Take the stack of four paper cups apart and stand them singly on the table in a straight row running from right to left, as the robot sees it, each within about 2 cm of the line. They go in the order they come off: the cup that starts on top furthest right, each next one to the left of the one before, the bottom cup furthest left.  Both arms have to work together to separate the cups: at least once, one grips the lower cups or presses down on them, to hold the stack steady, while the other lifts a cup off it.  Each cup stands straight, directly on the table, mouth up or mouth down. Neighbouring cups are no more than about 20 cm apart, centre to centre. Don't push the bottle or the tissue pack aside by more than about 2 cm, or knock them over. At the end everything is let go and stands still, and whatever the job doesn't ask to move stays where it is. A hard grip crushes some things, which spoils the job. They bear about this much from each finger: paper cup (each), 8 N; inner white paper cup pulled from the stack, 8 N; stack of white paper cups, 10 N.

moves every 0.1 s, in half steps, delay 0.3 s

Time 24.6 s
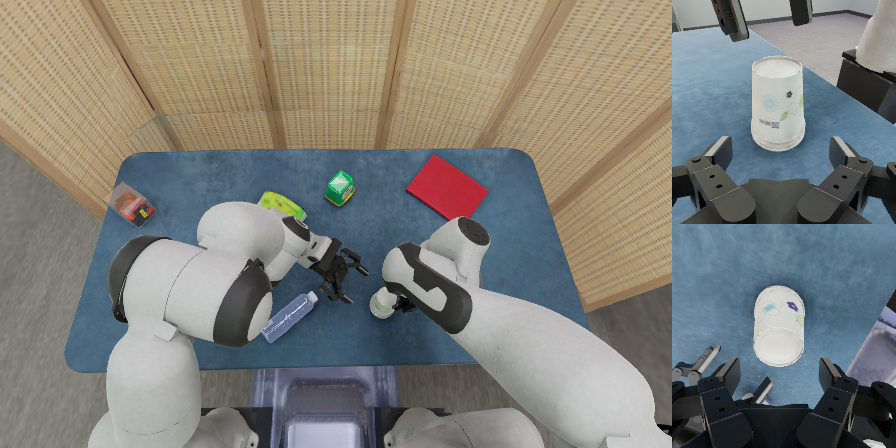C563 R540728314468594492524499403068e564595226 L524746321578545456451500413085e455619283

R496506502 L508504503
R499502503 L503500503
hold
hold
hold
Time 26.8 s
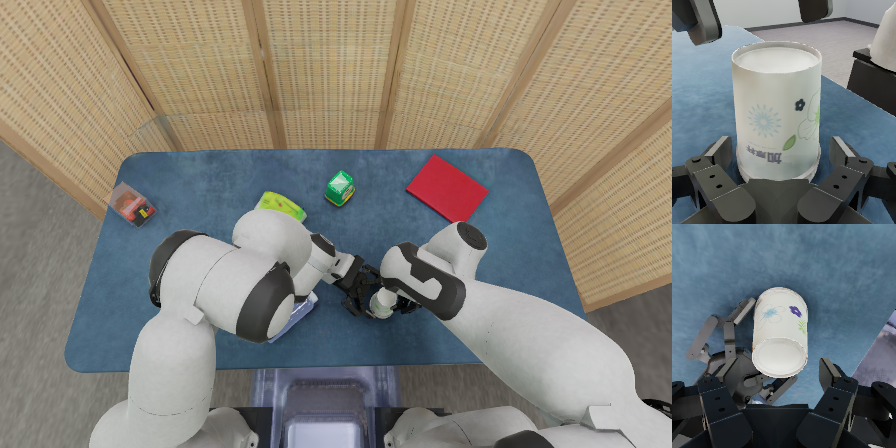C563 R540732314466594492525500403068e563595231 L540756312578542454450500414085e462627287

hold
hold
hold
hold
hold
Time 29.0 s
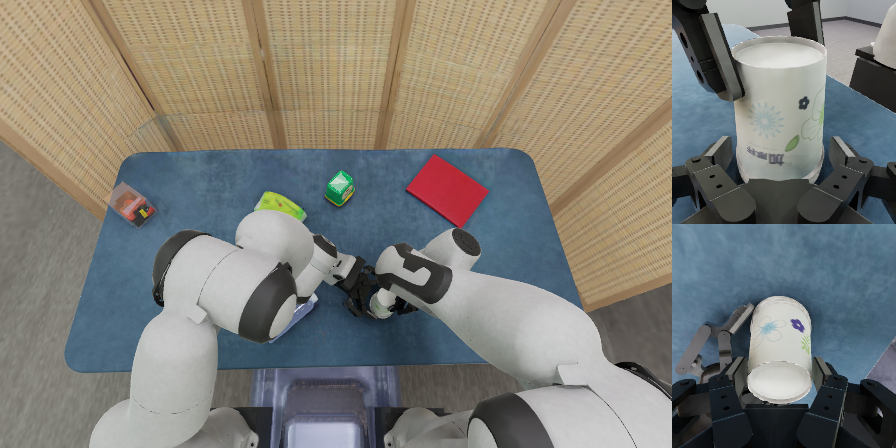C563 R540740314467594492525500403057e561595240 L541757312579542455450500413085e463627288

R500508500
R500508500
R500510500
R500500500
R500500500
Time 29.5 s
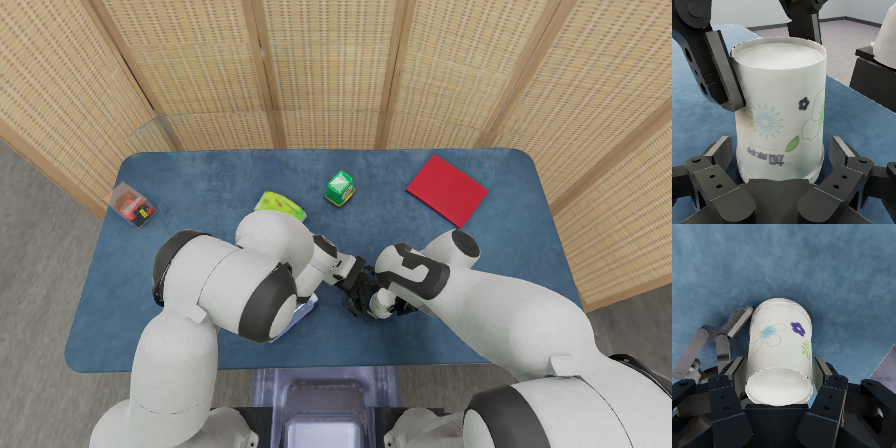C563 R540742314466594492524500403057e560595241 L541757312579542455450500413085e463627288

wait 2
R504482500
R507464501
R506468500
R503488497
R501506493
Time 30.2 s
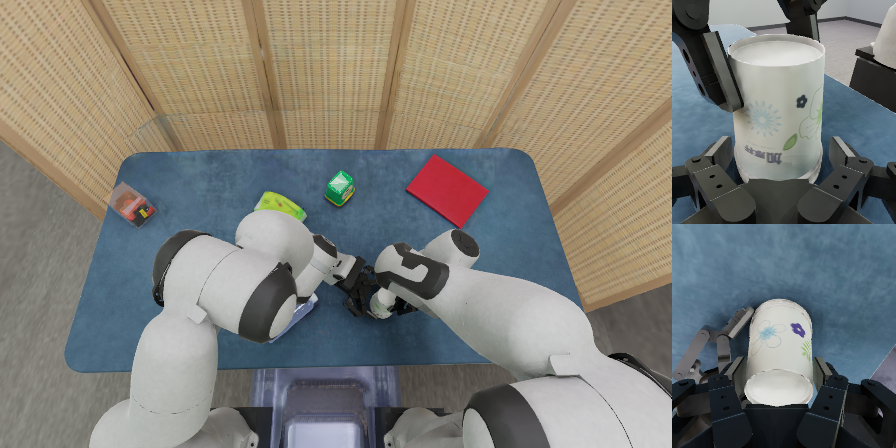C563 R541739314467594492525501403057e560595240 L541757312579542455450500413085e463627288

hold
hold
hold
hold
hold
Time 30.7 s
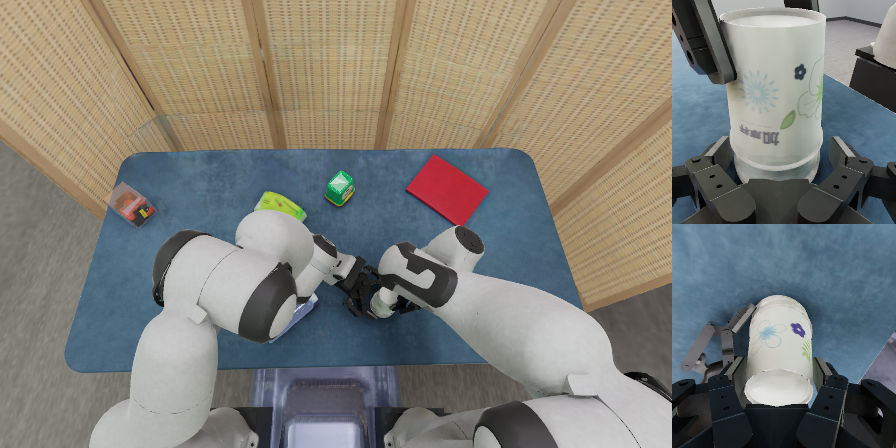C563 R541737314467594492524500403057e562595237 L541757312579542455450500413085e463627288

L502500504
L502500506
L502500506500500500488
L501502502500500500488
L500502500498500501492
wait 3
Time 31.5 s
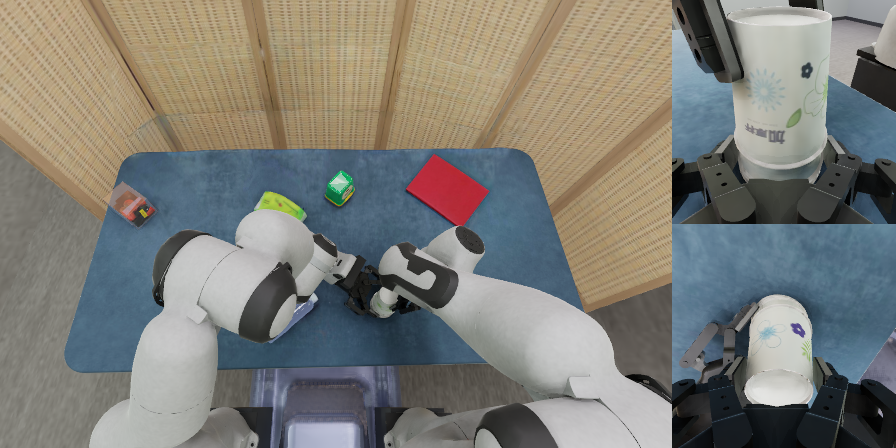C563 R541737314467594492525500403057e562595237 L541757313579542455450500413073e463627288

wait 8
R498494501
R496488500
R496478500
R500474500
R502462499
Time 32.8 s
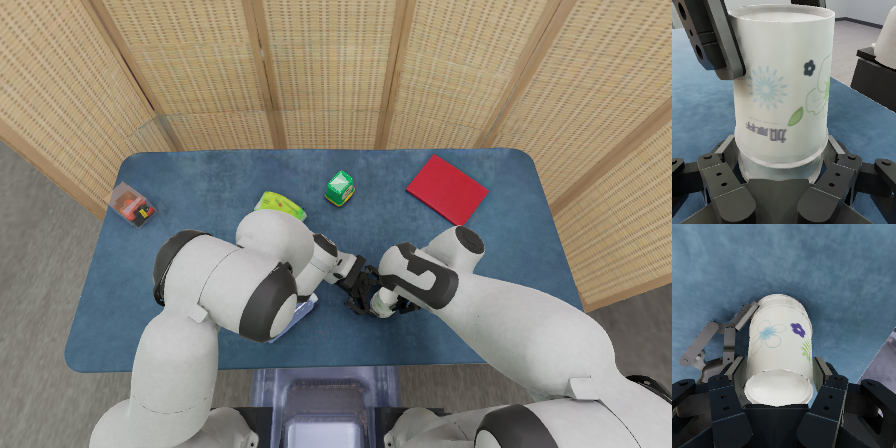C563 R541736314467594492525500403057e562595235 L541757313579542455450500413073e463628288

R502450499
R498432501
R500424500
R500454500
R500486500
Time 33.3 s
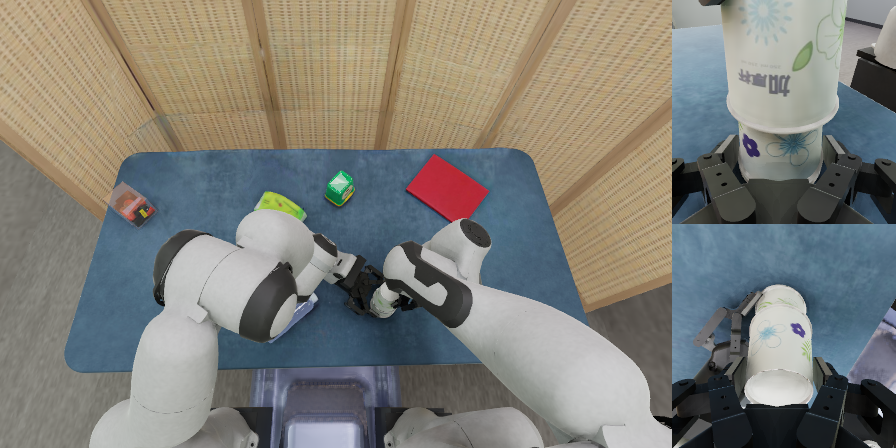C563 R540725314467594492524501403057e565595226 L541757313579542455450500413073e463628288

R500510500
R499506503
hold
hold
hold
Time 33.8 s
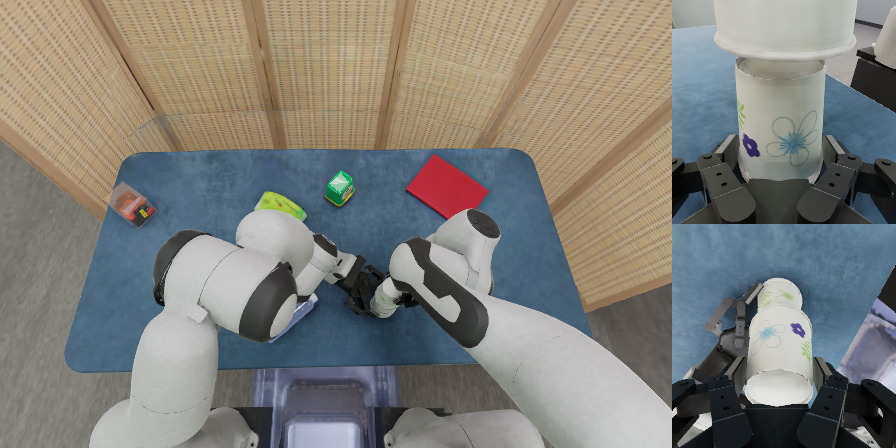C563 R541719313467594492524500403057e566596219 L541757313579542455450500413073e463628288

R529500501 L500500500500500500512
R559500502 L500500500500500500512
R582500501 L502498499500500500508
R549500499 L502496499
R543502500 L495488504
R555504501 L486482508
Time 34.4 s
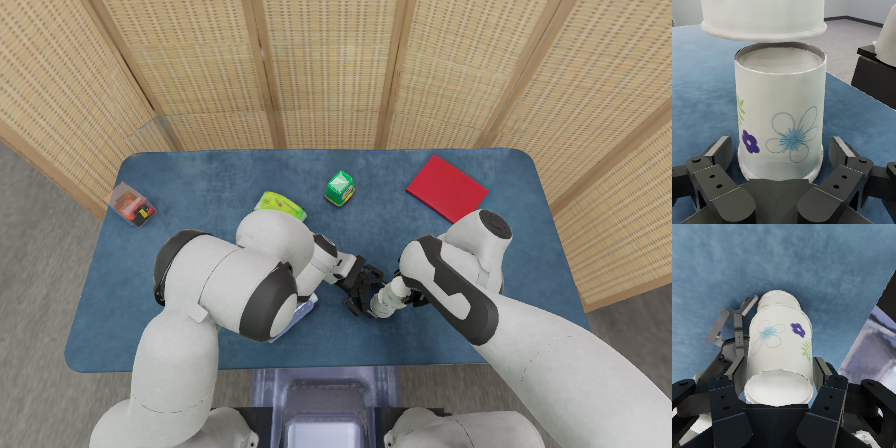C563 R550719314466594493524501403057e566596219 L541757313578542455450500413085e462627288

R581502501 L480478510
R554498499 L484486504
R545500499 L488490503
R554502499 L487486505
R580502500 L480480510
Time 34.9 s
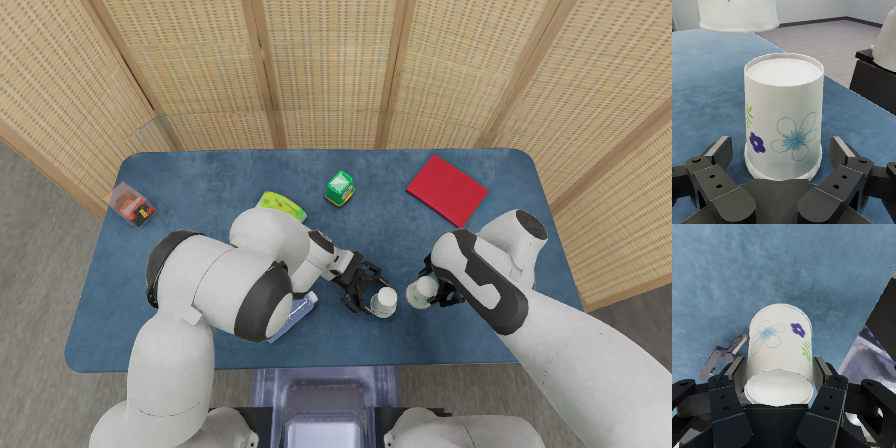C563 R565719314466594492524501403057e567595220 L538754315579542455450500413085e460625287

R553500498 L485484506
R546500501 L488488503
R554502499 L486488503
R580502500 L480482508
R553500498 L485486506
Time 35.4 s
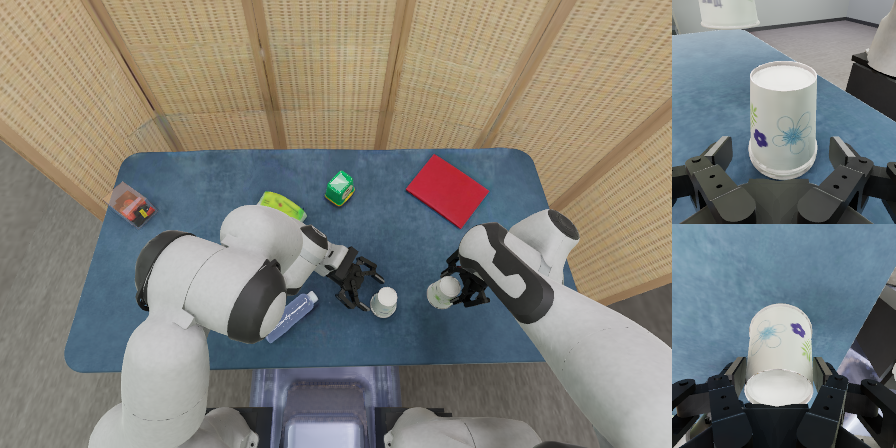C563 R576719314466594492524501403057e568595223 L535751317579542455450500413085e459623286

R544500501 L487490505
R554502499 L485492506
R579502498 L478486509
R553500498 L483488507
R544500501498498501500 L484490504
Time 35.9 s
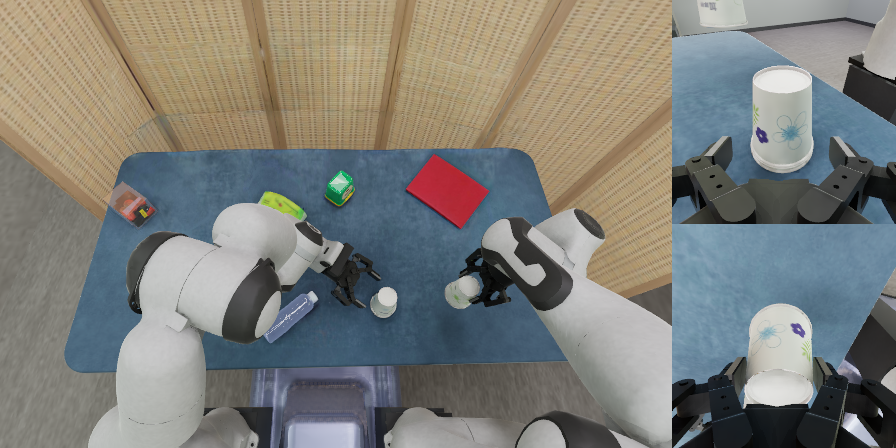C563 R592720315467594493524501403057e569595228 L531748319579542455450500413085e457622285

R553502502 L485492506
R580502500 L476488510
R551500498 L483490507
R518528501 L487492505
R504560500 L485490506
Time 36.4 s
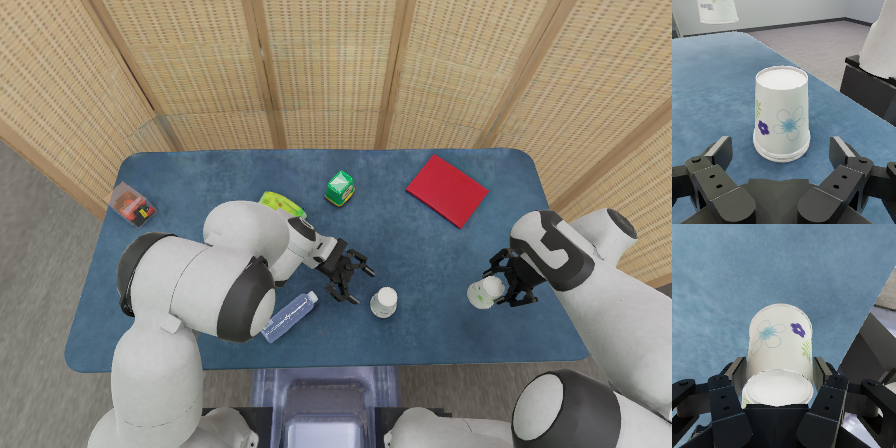C563 R609720314467594492525500403057e571596236 L526746321579542455450500413085e455621285

R517582499 L478486509
R515554500 L482488508
R506536504 L489492505
R499534503 L491494504
R500548500 L487492505
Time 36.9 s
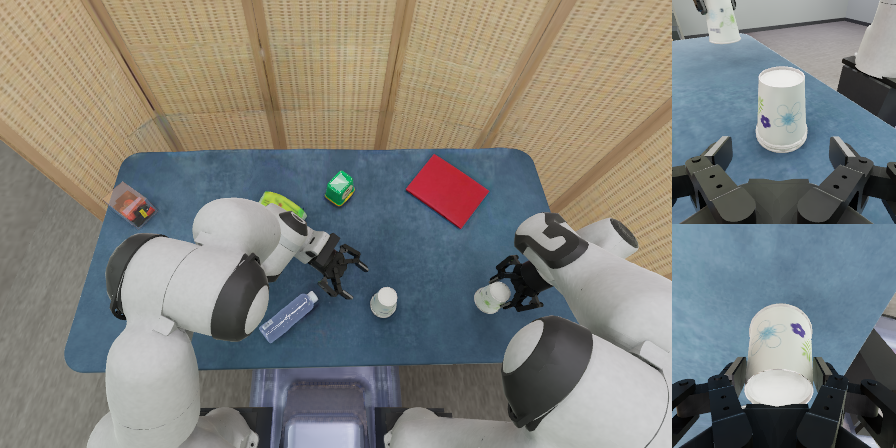C563 R613732314467594491525500403057e572598249 L522743324579542455450500413085e453619284

R500544500 L487492505
R501526502 L491494504
R503518501 L494496502
R502520499 L494496502
R501514502 L496496502
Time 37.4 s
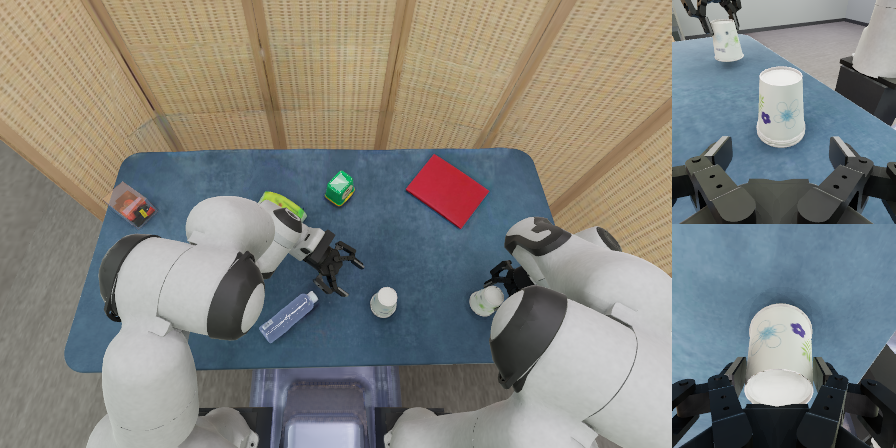C563 R612741314466594491525500403057e572601257 L520742325579542455450500413085e451619284

R501510502
R503510501
R502516499
R500516500
R501508502
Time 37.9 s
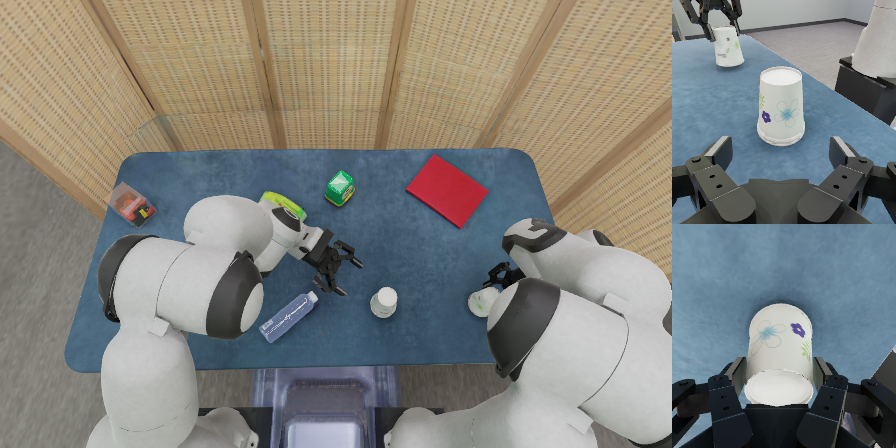C563 R612744314466594492525500403057e572602260 L519742325579542455450500413085e451619284

R501504502
R502504499501500502510
R500504500500500500510
R500502500498500501508
hold
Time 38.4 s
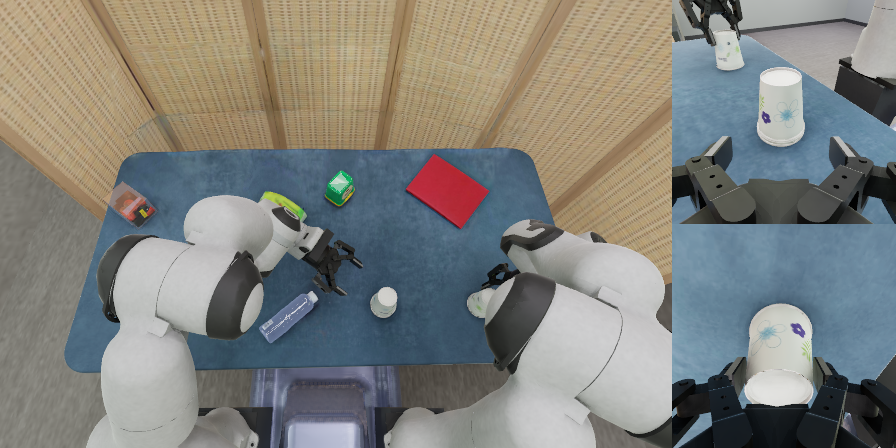C563 R612746314466594492525501403060e572603261 L519741325579542455450500413085e451619284

hold
hold
hold
hold
hold
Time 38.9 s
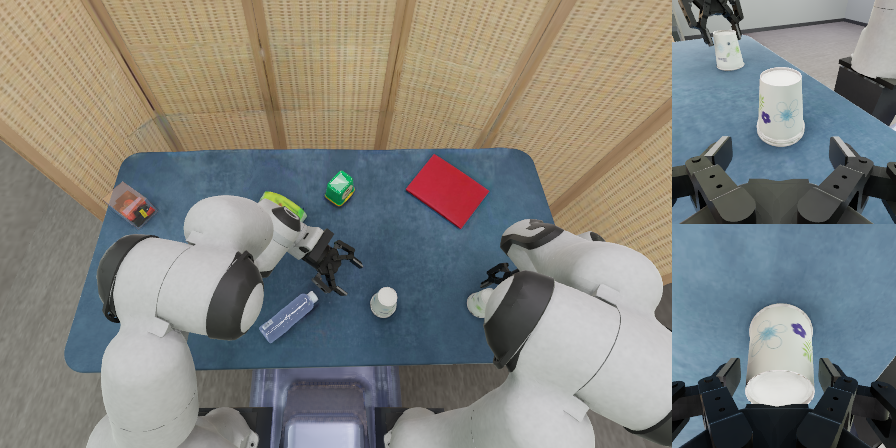C563 R612746314466594491525500403068e572602260 L519741325579542455450500413085e451619284

R500470500
R500440500
R482426499
R464436496
R438476495
R426496498
R423506497
R457502496
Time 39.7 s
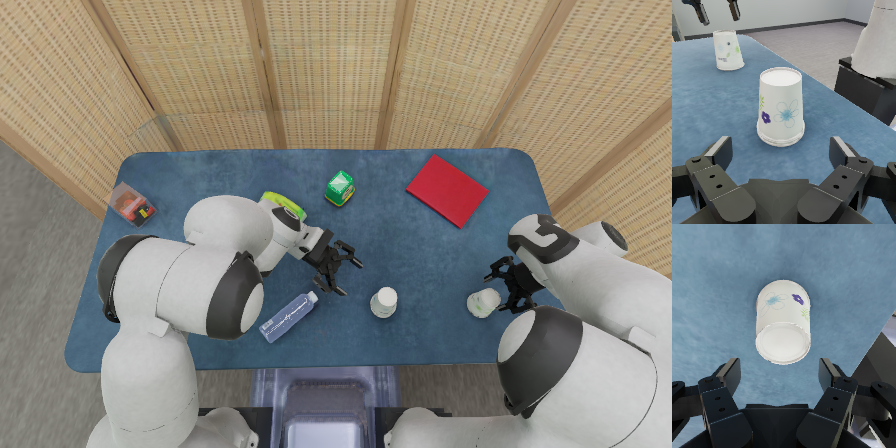C563 R606733314466593491525500403068e571598248 L519741325579542455450500413085e451619284

R458498498
R447500498
R419502499
R449502502
R456500499
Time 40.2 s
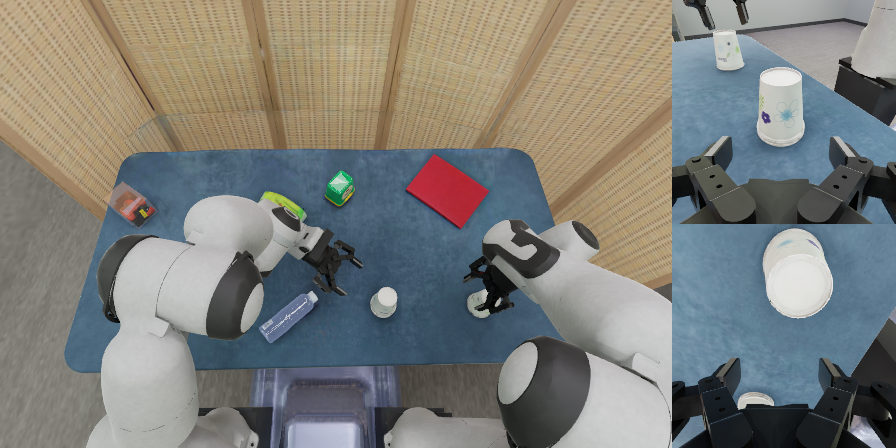C563 R592733314466593490525499403068e569596242 L519741325579542455450500413085e451619284

R447500498
R419500499
R449500502
R456502499
R447500498
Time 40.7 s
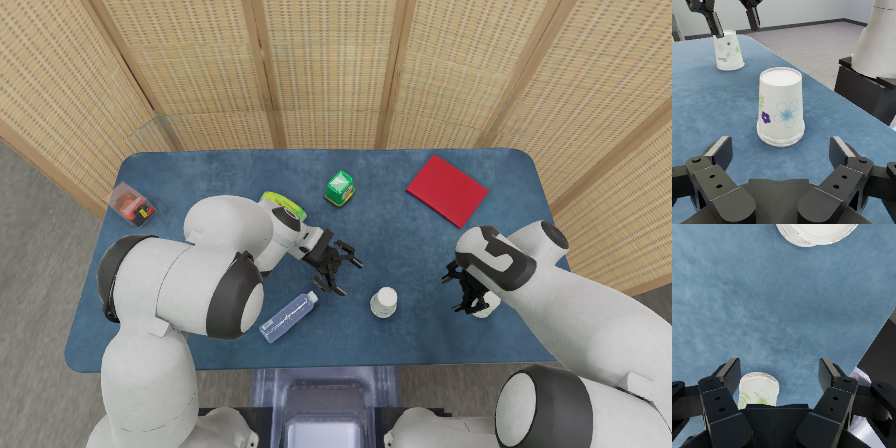C563 R575734314466594490526499403068e567595237 L519741325579542455450500413085e451619284

R419502499
R448500500
R456500499
R447500498
R426500498
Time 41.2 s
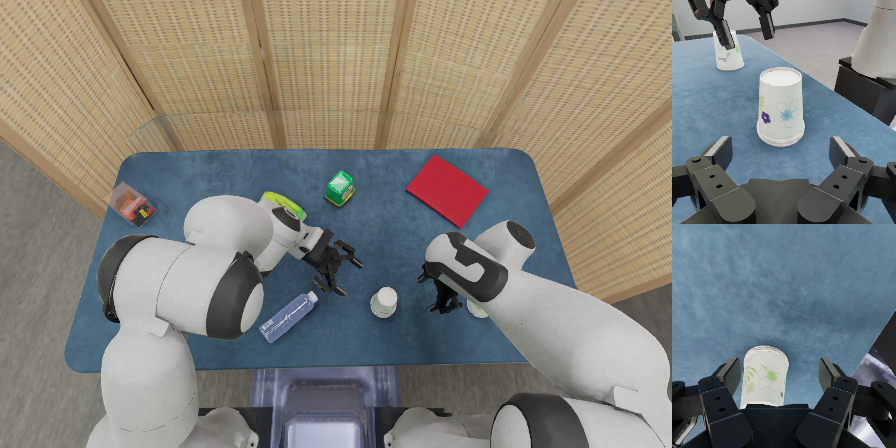C563 R562734314467594490526499403068e565595234 L519741325579542455450500413085e451619284

R448502500
R467500498
R469500498
R460500497
R467500498
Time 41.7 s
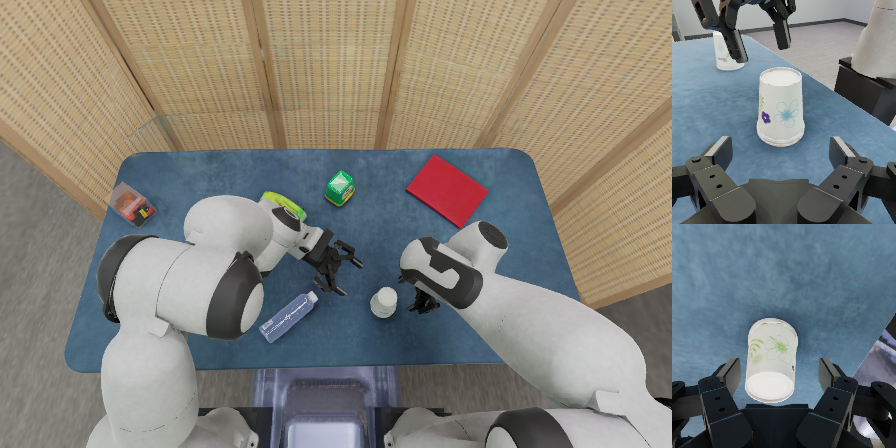C563 R551734314466594491525499403068e564595234 L519741325579542455450500413085e451619284

R480500499
R484500498
R482500499
R482500499
R482500499
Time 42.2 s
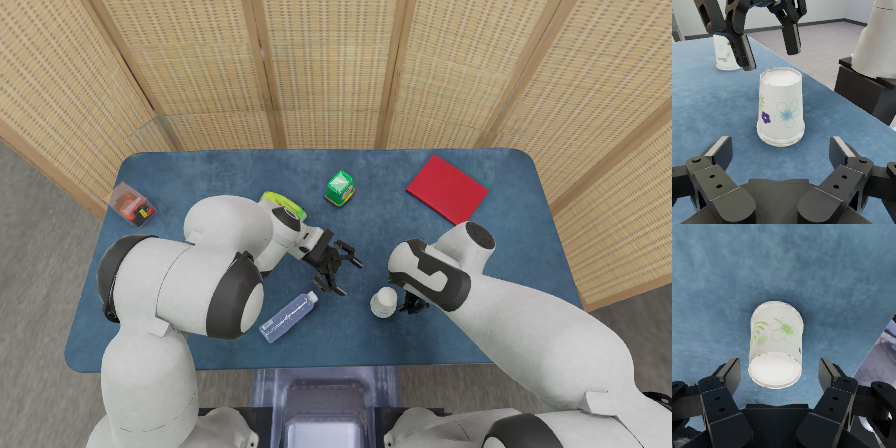C563 R544734314466594491525499403068e563595234 L519741325579542455450500413085e451619284

R482500499
R488500498
R496500500
hold
hold
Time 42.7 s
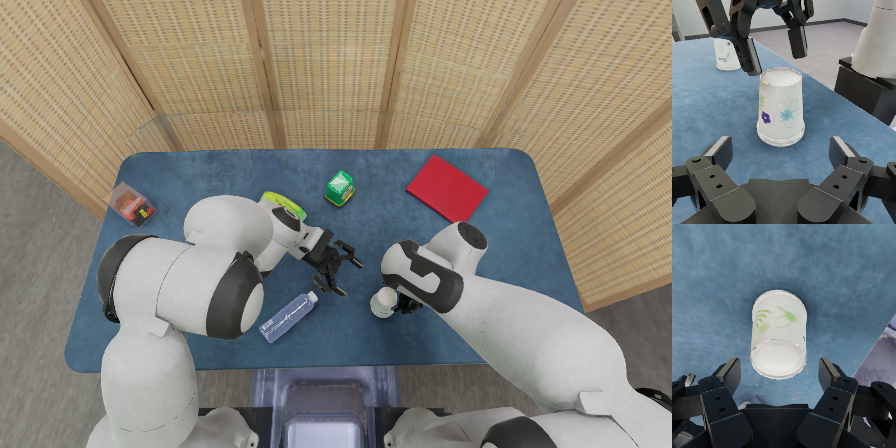C563 R540734314466594491525499403068e562595234 L519741325579542455450500413085e451619284

hold
R499508498
R499514498
R500518500
R501516502
R499508503
R499510503
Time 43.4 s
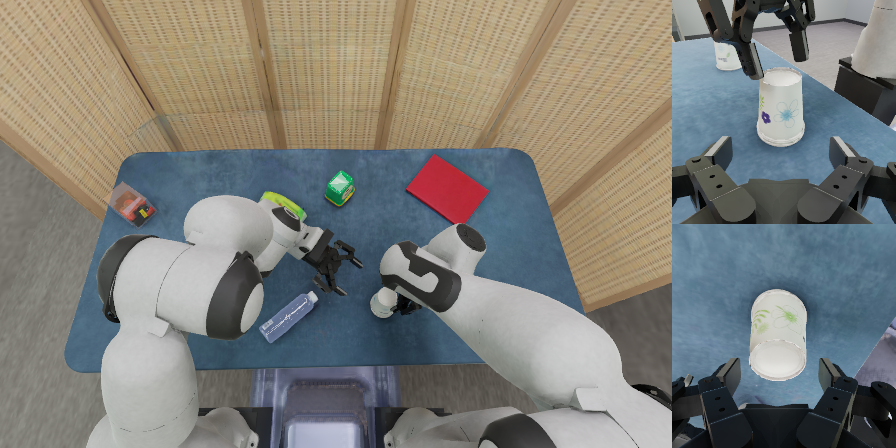C563 R540736313466594491525500403068e562595235 L519741325579542455450500413085e451619284

R499512503
R501518502
R501516502
R499510503
R499506503502500499488
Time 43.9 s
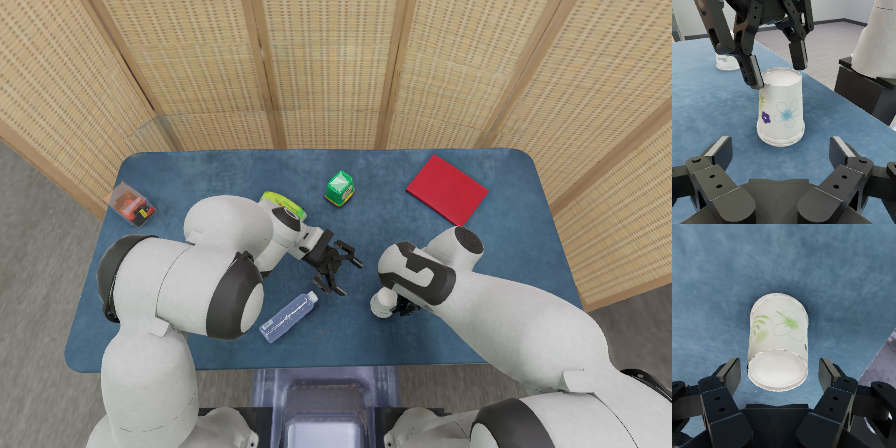C563 R541739313466594491525500403068e561595238 L519741325579542455450500413085e451619284

R499506503502500499488
R500508500500500500491
R499510498
R501510502
R499508503
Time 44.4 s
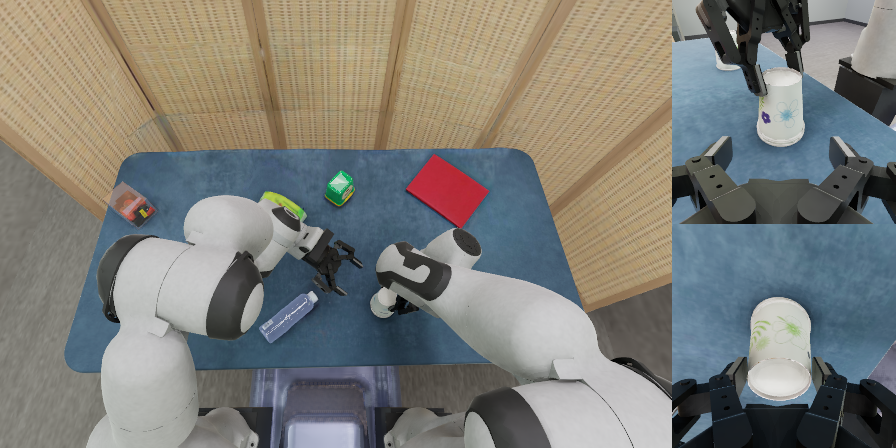C563 R541741314466594491525500403055e560595241 L519741325579542455450500413085e451619284

R499508503
R498508501
R498510501
R498510501
R500500500
